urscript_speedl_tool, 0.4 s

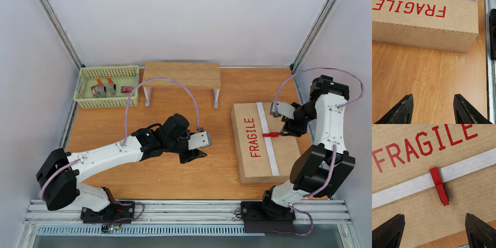R 361 760 430, -25 96 12, 33 -3 94, 59. L 56 778 345, 75 65 12, 17 -1 -99, 39. Camera 961, 0 86 50, 100 0 0

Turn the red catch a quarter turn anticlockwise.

speedl(in_tool([-0.001, -0.001, -0.001, 0.00, 0.00, -0.01]), a=5) # right
rq_move(91) # right
speedl(in_tool([0.000, 0.000, 0.000, 0.00, 0.00, 0.00]), a=5) # left
rq_move(145) # left
